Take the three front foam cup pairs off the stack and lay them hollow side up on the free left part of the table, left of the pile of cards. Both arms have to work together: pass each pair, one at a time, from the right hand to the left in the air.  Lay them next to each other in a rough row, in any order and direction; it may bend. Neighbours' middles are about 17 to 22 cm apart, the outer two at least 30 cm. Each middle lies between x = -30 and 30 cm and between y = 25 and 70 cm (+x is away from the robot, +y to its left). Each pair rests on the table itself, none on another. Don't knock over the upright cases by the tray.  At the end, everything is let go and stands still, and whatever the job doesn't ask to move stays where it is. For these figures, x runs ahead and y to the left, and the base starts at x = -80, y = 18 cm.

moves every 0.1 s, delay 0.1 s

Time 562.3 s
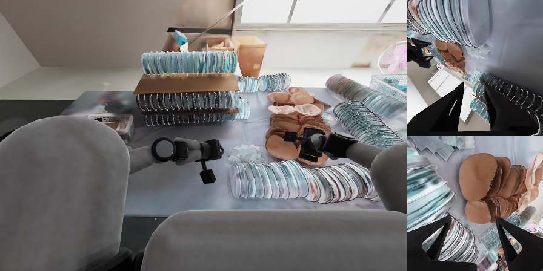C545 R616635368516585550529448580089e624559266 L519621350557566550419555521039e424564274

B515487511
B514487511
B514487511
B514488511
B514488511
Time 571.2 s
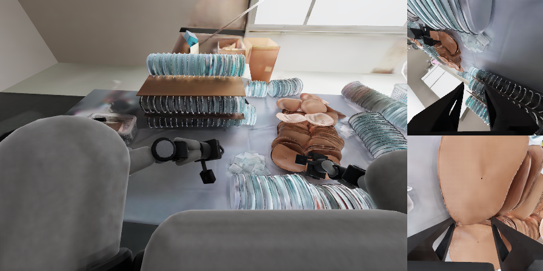C545 R632665358493582557529446579069e621574257 L523622347558566548420555523039e425565274

hold
R501484496500500500490 L499501500500501499500
R501469492 L498501501
R494455490501497499490 L497502501501501499500
R487449490501496498490 L497501501502501499500
R466459495501491497490 L497501502502501498500
R453473498501488497490 L496502502502501498500
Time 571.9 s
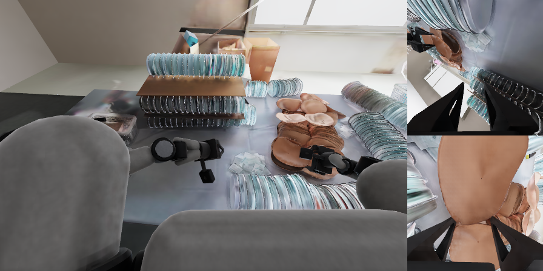C545 R624645354490581558524445580068e628559254 L523622348561563548421556526039e425565274

R441482503501485499490 L495504502502501499500
R439486507502483498490 L495503502502501499500
R443487514503480498490 L495502502502501499500
R440488517504477499490 L496503502501501498500
R444491518504475500490 L496503502501501498500
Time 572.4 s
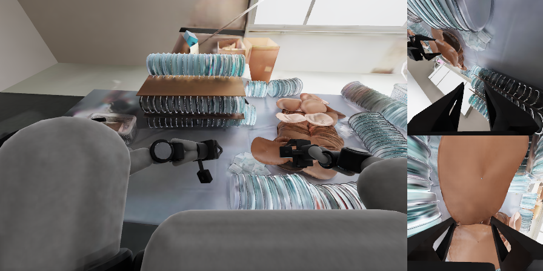C545 R594639358474580554495443582068e627560256 L521623348563561548423557529039e425566273

R450492519504475500490 L496503502502501499500
R458495520504476499490 L497502501
R459494520504475499490 L496502501502501499500
R459493521504475499490 L496501502
R459493522505475498490 L495502502501501498500
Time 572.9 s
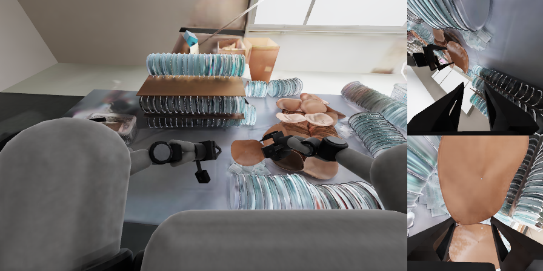C545 R573638365455578543463439570068e620573263 L521623349565559549424557532039e425566273

R461493520505476499490 L496502502
R463493518504478499490 L496503501501501499500
R471494516503482498490 L497502500
R474494513502485499490 L497502501502500499500
R485495508501492499490 L497501501
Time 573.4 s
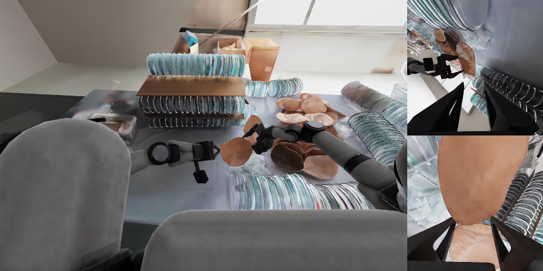C545 R557637373443577528438437546068e609577279 L520624350567556549426558534039e425567273

R492497503 L497501500
R497500500 L498501500
hold
hold
hold
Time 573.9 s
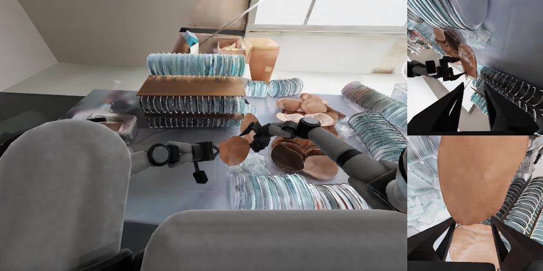C545 R555636374442577527437437546068e606577282 L519624350567556549426558534039e425567272

hold
hold
hold
hold
hold
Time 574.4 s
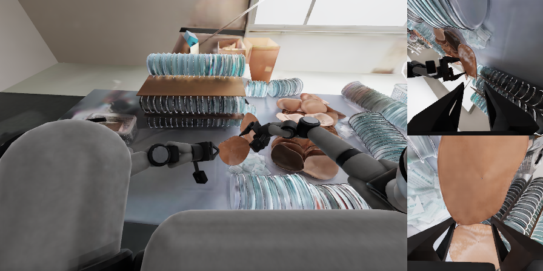C545 R555636374443577527436437545068e606577282 L519624350567556549426558535039e426568273

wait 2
L507506506499500500500
L513510510498500500500
L518509510
L513504506499501500500
L510503505
L508506505
